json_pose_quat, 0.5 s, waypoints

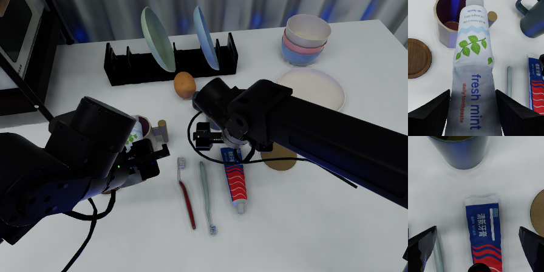R 381 -91 93, 38 -6 -92, -16 -99 0, 86. L 302 115 186, 49 -16 -85, 8 -97 23, 47. Camera 82 15 598, 54 -7 -84, -14 -99 0
{"right": {"position": [0.381, -0.091, 0.093], "rotation": [0.015, 0.977, -0.077, 0.198], "gripper": 0.086}, "left": {"position": [0.302, 0.115, 0.186], "rotation": [0.101, 0.961, 0.066, 0.250], "gripper": 0.047}}

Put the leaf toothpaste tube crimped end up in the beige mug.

{"right": {"position": [0.345, -0.104, 0.087], "rotation": [0.003, 0.994, -0.061, 0.088], "gripper": 0.088}, "left": {"position": [0.355, 0.137, 0.256], "rotation": [0.245, 0.896, 0.369, 0.036], "gripper": 0.001}}
